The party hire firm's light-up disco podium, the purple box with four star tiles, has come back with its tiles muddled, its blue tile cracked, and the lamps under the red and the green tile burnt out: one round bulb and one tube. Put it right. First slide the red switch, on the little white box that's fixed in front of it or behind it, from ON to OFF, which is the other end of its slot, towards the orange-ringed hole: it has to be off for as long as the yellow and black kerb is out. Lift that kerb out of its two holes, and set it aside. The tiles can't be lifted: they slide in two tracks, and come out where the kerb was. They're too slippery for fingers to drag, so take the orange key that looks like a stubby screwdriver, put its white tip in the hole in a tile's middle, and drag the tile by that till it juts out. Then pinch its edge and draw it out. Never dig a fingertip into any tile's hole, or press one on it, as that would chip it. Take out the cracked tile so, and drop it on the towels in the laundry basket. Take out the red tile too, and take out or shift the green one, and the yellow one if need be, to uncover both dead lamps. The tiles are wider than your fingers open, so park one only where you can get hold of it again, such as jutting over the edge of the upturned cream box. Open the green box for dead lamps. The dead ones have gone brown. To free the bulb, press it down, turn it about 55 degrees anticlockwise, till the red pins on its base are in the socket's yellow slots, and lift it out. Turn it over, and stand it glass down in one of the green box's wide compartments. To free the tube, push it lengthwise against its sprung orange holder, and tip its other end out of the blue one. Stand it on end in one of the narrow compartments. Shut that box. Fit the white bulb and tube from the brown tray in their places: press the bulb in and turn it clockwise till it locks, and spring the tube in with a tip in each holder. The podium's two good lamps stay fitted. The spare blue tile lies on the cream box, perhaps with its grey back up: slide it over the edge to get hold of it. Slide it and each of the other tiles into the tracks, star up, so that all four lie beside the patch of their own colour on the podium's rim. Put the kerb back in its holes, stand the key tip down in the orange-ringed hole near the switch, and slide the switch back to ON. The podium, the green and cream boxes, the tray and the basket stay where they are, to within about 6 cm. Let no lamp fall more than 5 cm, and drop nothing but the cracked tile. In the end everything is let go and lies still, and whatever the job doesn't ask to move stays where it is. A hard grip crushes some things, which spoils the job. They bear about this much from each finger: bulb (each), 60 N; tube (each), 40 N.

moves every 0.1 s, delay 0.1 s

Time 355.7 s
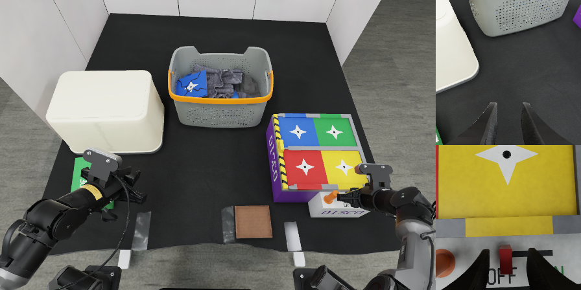C560 R603682317501592540600501496031 L450648320533562571591501458020

R508504501
R518504501
R528502502
R532501502
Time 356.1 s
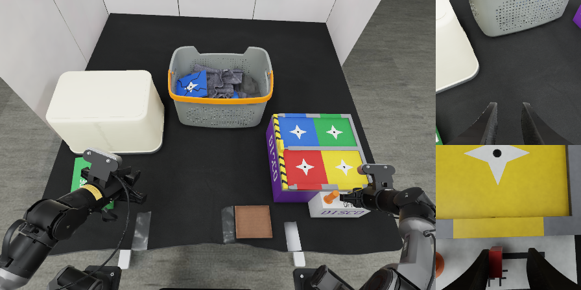C560 R606683317500592540600501497031 L450648320533562571591501458020

R537501503
R532500502
R525501502
R515501502
